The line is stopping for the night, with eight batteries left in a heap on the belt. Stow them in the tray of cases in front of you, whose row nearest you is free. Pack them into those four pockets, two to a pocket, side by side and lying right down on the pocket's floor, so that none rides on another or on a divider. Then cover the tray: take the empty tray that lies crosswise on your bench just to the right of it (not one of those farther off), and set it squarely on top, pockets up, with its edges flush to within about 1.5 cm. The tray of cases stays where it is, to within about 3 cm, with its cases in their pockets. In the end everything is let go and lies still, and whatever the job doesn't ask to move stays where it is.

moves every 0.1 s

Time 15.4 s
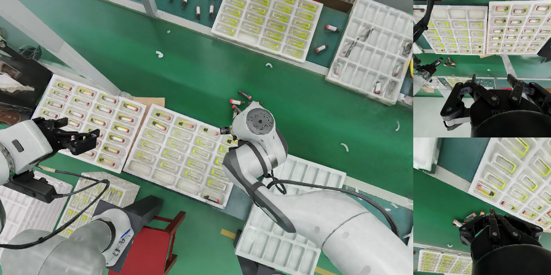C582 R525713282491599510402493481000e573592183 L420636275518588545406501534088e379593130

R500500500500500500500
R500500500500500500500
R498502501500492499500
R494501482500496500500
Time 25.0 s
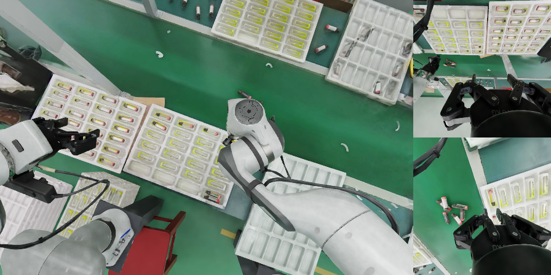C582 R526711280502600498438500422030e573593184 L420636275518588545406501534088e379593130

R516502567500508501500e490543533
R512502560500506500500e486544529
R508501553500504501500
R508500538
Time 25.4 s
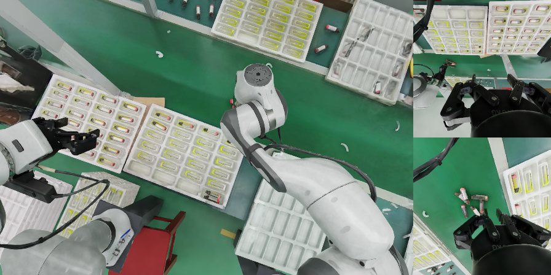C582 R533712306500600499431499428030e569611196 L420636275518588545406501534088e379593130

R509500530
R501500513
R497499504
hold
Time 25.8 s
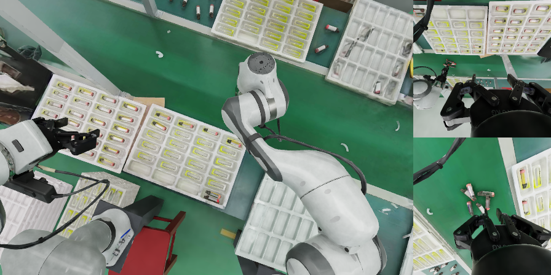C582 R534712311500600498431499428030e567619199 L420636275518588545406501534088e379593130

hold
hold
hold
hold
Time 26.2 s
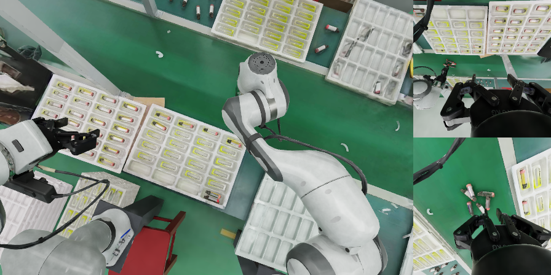C582 R534712311500600498430499428030e567619199 L420636275518588545406501534088e379593130

hold
hold
R502510500
R503519499500499499500
R503533499
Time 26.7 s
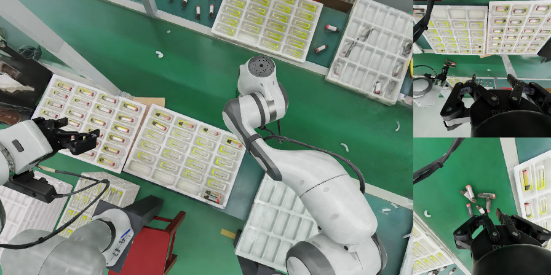C582 R535717311500600498431499428030e568620200 L420636275518588545406501534088e379593130

R503538499
R502534500
R501528501
R500518501
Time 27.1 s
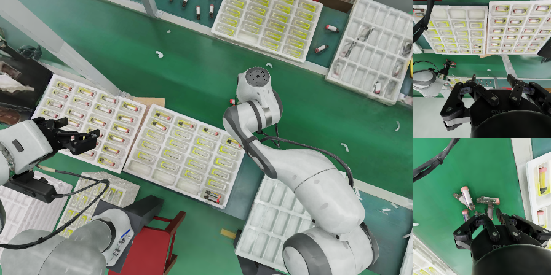C582 R535730310500600498431499427030e568625201 L420636275518588545406501534088e379593130

R500514502
R500507502
R500503502
R499501502500499500470
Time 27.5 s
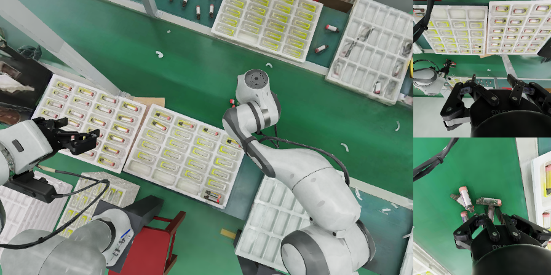C582 R535733310500600498431499427029e568627202 L420636275518588545406501534088e379593130

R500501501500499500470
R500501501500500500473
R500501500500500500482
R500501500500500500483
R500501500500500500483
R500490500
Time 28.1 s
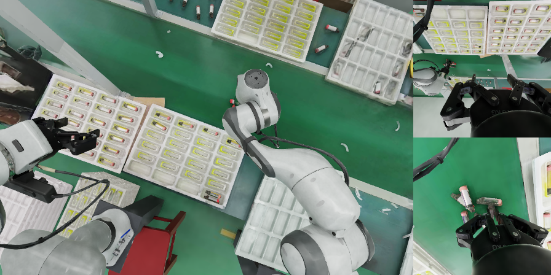C582 R535733311500600499432499427018e568626202 L420636275518588545406501534088e379593130

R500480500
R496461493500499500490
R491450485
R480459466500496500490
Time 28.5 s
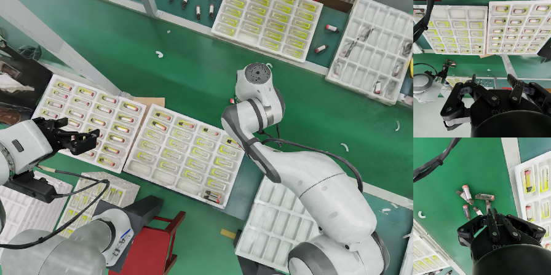C582 R532718307501600499433500426006e568616198 L420636275518588545406501534088e379593130

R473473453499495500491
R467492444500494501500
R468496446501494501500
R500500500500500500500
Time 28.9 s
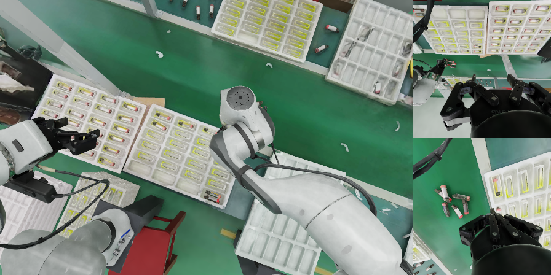C582 R520713289501600499439499421000e569601190 L420636275518588545406501534088e379593130

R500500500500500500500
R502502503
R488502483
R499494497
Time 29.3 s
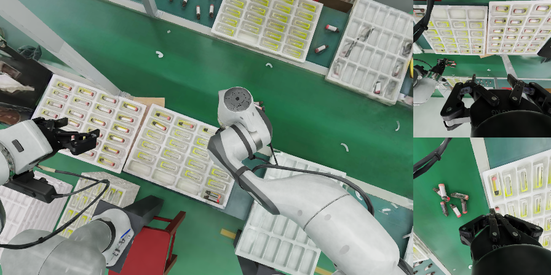C582 R519713289501600499439499420000e568601190 L420636275518588545406501534088e379593130

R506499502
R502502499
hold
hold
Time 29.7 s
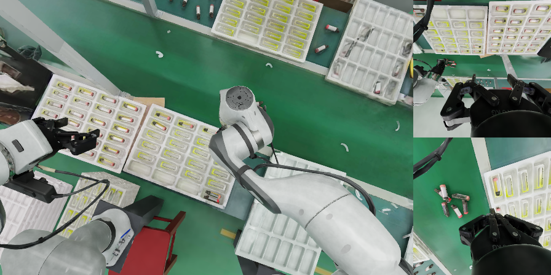C582 R520713289500600498439499420000e569601190 L420636275518588545406501534088e379593130

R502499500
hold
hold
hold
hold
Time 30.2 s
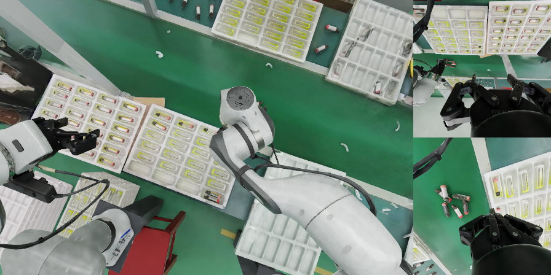C582 R520713289500600498439499421000e569601190 L420636275518588545406501534088e379593130

R504499508500500500514
R508498517500500500506
R513498530500500500514
R515499536500499500506
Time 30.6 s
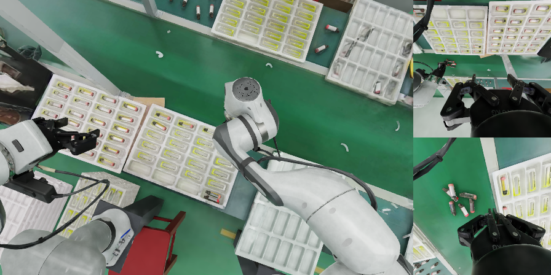C582 R525712297500600499440499420013e569605193 L420636275518588545406501534088e379593130

R515498538501499500518
R515497535501500499510
R511498527500500499514
R508499521499500499506
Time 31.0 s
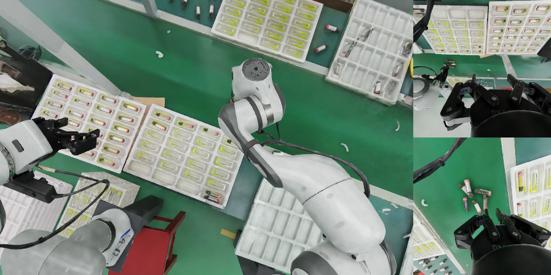C582 R530711309500600500440500420030e568615198 L420636275518588545406501534088e379593130

R504500511500500500505
R502500504
hold
hold
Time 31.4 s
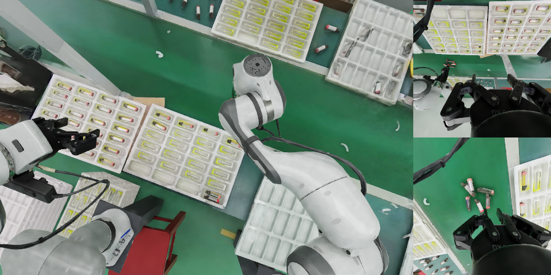C582 R531711311500600501440501420032e567617199 L420636275518588545406501534088e379593130

hold
hold
R501511499
R502521499499500500500
R504536500
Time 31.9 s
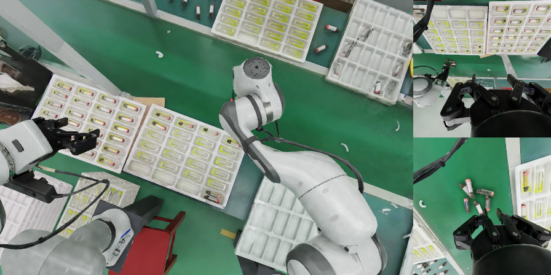C582 R531717310500600499440499420032e567620199 L420636275518588545406501534088e379593130

R504541501499500499500
R502537502
R500530503
R500519503
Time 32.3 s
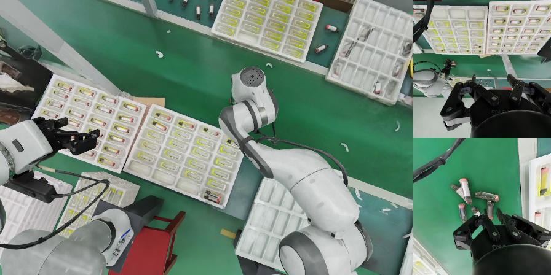C582 R532731310501600498440499420032e566627202 L420636275518588545406501534088e379593130

R501515501
R500507502
R500503502
R500500502500500500468
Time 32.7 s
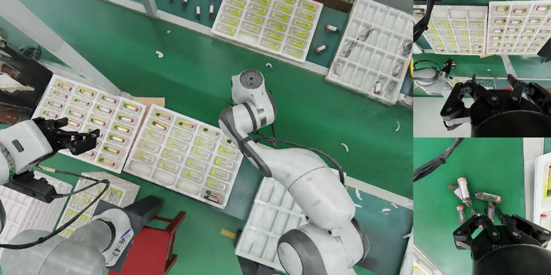C582 R532734311500600499440499420031e566629202 L420636275518588545406501534088e379593130

R501501501500500500468
R500501500500500500471
R500501500500499500481
R500501500500499500482
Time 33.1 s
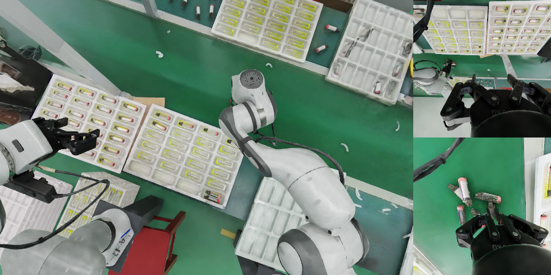C582 R532734311500600499440499420018e566629202 L420636275518588545406501534088e379593130

R500501500500500500482
R500501500500500500482
R500489500
R500477500
R494456490
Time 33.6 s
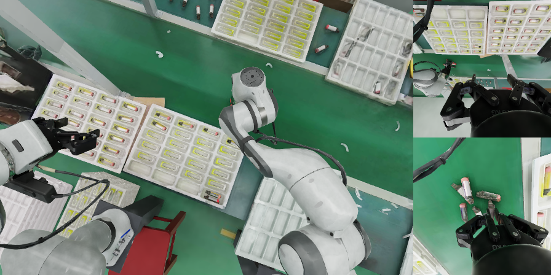C582 R532728311501600499440500420018e566625201 L420636275518588545406501534088e379593130

R488445479499498500490
R476457459499497500490
R469475446500496500490
R464495438500495501490
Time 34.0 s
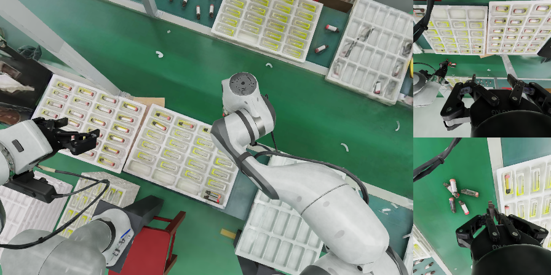C582 R521713295501600498445499417018e567606193 L420636275518588545406501534088e379593130

R466499439501494501490
R467499440500494500490
R465499440501494500490
R465499440501494500490
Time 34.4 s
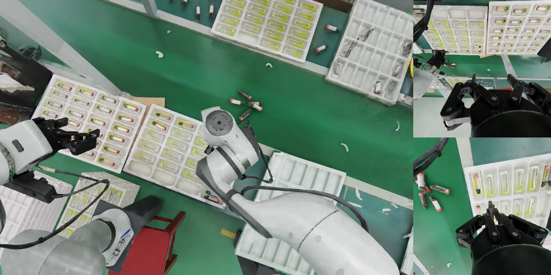C582 R507713273501600498452499412018e566594184 L420636275518588545406501534088e379593130

R466500441500494500490e486474474
R467500441500495500490e484477474
R465499441500495500490
R466501441501495500490
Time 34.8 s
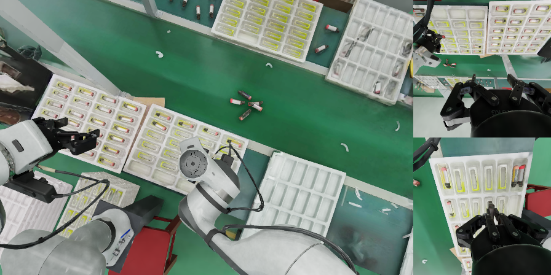C582 R490714246501600498460499408018e559584174 L420636275518588545406501534088e379593130

R467505442500496500490
R472512450500497500490
R477518458
R488522477
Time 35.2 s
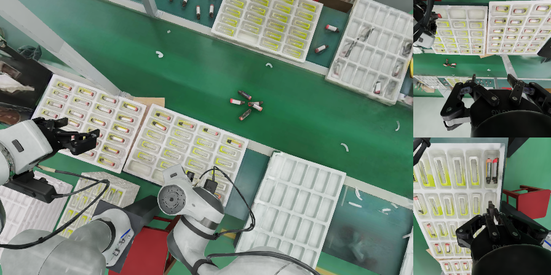C582 R479719226501600498464498407018e555582171 L420636275518588545406501534088e379593130

R494523489
R500513500
R500504500
R501497500
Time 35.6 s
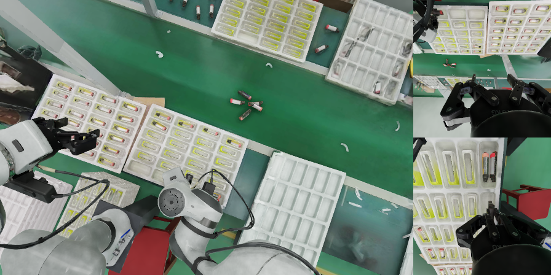C582 R478724225500600498464498407018e553585173 L420636275518588545406501534088e379593130

R501498499
R502499499
R502499499
hold
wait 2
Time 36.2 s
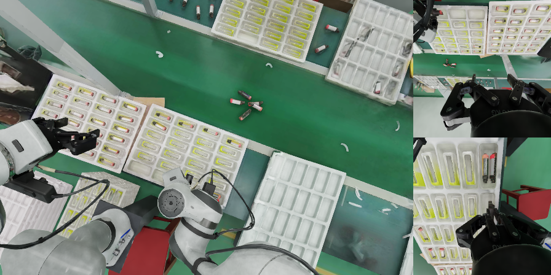C582 R478724225501600498464499407018e553584173 L420636275518588545406501534088e379593130

hold
R500506500
R501512499
R500511500
R499506501
R499500502501499500532
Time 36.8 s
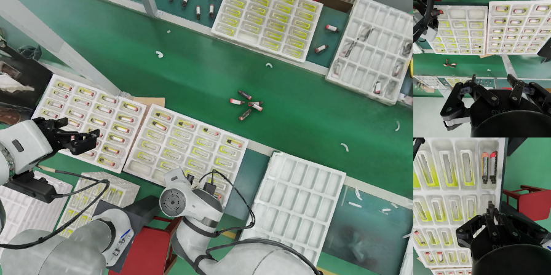C582 R478727224501600498464498407018e553586174 L420636275518588545406501534088e379593130

R499500501501499500532
R499502500501499500532
R499503499500500500523
R499505498500500500514
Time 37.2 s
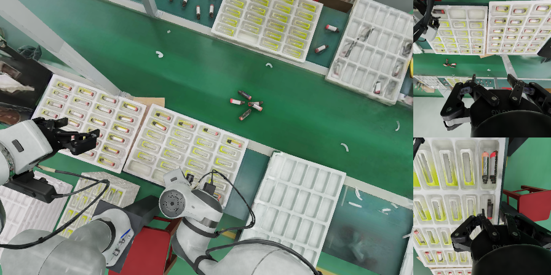C582 R478727224501600498464499407047e552586174 L420636275518588545406501534088e379593130

R498507498500500500506
R498509497
R497509497
R496506493
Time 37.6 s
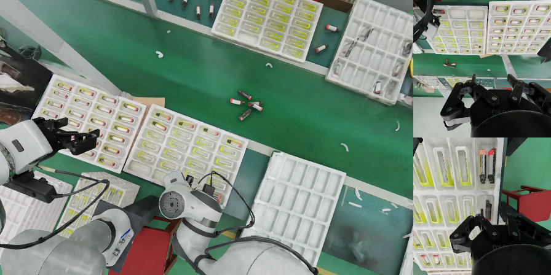C582 R478730222501600498464499407050e551587175 L420636275518588545406501534088e379593130

R495503489
R496502491
R498500495
R499499499
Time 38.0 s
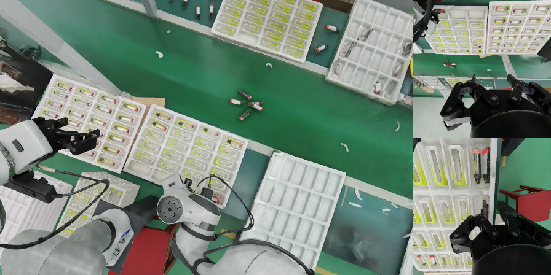C582 R476730220501600498464499407050e551587174 L420636275518588545406501534088e379593130

R500498499
R500485500
R500474500
R510461512500506500500
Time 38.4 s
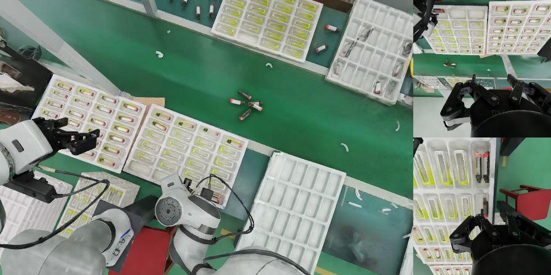C582 R477723221501600499462500407050e552583171 L420636275518588545406501534088e379593130

R519459522500513500500
R531470537500522500500
R534482543500527500500
R533495545500529500494
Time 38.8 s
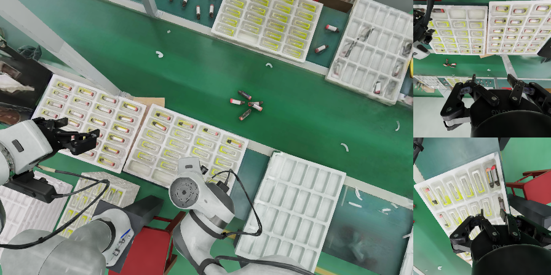C582 R489711236501600500433500426050e557579166 L420636275518588545406501534088e379593130

R532499543500530500494
R528502539500531500493
R527502539501531500500
R527502538501530500500
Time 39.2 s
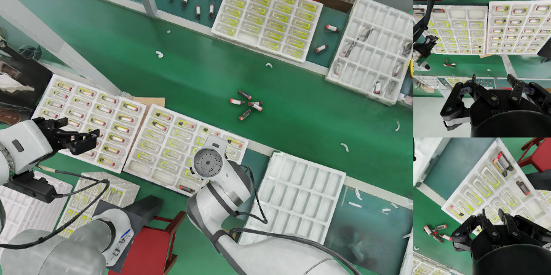C582 R503711253500600501406501465042e560581171 L420636275518588545406501534088e379593130

R526502537500530500500
R526502537500531500500
R526502537500531499500
R526502538500531499494
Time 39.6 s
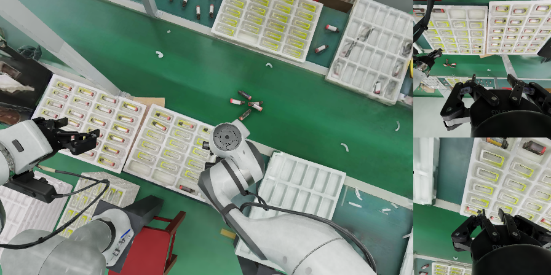C582 R514711268501600501401501511041e561586176 L420636275518588545406501534088e379593130

R527502539500530500494
R529502542501530500494
R531502543501531499500
R533502546500530499500
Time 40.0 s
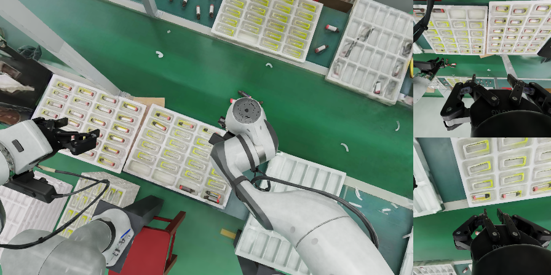C582 R527712285502600502416500555034e562593183 L420636275518588545406501534088e379593130

R534502549500528500500
R532503545500521500500
R527503539500515500500
R518501527499508500500
